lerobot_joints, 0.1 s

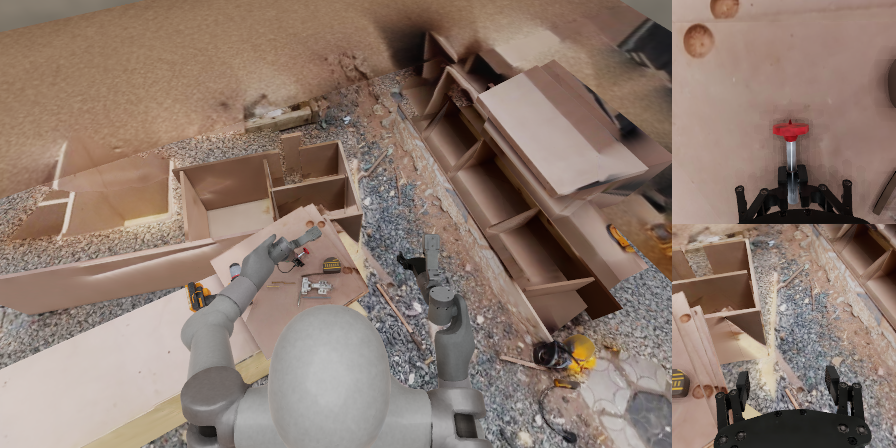R joints -8 18 1 -126 25 60 -8, 472 -232 271, 82 9 -56, 12 -99 2, 70. L joints -46 20 64 -50 -20 43 -23, 558 173 19, 36 -13 -93, -72 -67 -18, 10. Camera -3 8 1272, 50 1 -87, 5 -100 1
{"right_j1.pos": -7.7, "right_j2.pos": 18.1, "right_j3.pos": 1.2, "right_j4.pos": -125.7, "right_j5.pos": 25.1, "right_j6.pos": 60.3, "right_j7.pos": -8.0, "right_grip.pos": 100, "left_j1.pos": -46.4, "left_j2.pos": 19.9, "left_j3.pos": 64.4, "left_j4.pos": -49.9, "left_j5.pos": -19.7, "left_j6.pos": 43.1, "left_j7.pos": -22.7, "left_grip.pos": 14}

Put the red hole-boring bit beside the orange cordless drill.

{"right_j1.pos": -7.7, "right_j2.pos": 18.1, "right_j3.pos": 1.2, "right_j4.pos": -125.7, "right_j5.pos": 25.1, "right_j6.pos": 60.3, "right_j7.pos": -8.0, "right_grip.pos": 100, "left_j1.pos": -46.9, "left_j2.pos": 23.7, "left_j3.pos": 63.6, "left_j4.pos": -56.6, "left_j5.pos": -20.4, "left_j6.pos": 46.5, "left_j7.pos": -23.6, "left_grip.pos": 0}
